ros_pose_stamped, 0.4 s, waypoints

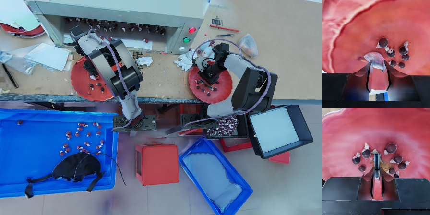R 207 -229 27, 5 5 -100, 74 -67 0, 11. L 239 359 31, 5 -6 -100, -67 -74 1, 25. Camera -116 205 827, 23 -20 -95, -6 -98 19
right_pose: {position: {x: 0.2074, y: -0.2295, z: 0.0268}, orientation: {x: -0.914, y: -0.404, z: -0.034, w: 0.014}}
right_gripper: {position: 0.0111}
left_pose: {position: {x: 0.2393, y: 0.3589, z: 0.0309}, orientation: {x: 0.932, y: -0.360, z: 0.034, w: 0.020}}
left_gripper: {position: 0.0249}

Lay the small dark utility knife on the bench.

right_pose: {position: {x: 0.2089, y: -0.2151, z: 0.0889}, orientation: {x: -0.914, y: -0.403, z: -0.039, w: 0.014}}
right_gripper: {position: 0.0000}
left_pose: {position: {x: 0.2400, y: 0.3752, z: 0.0928}, orientation: {x: 0.932, y: -0.360, z: 0.044, w: 0.006}}
left_gripper: {position: 0.0000}
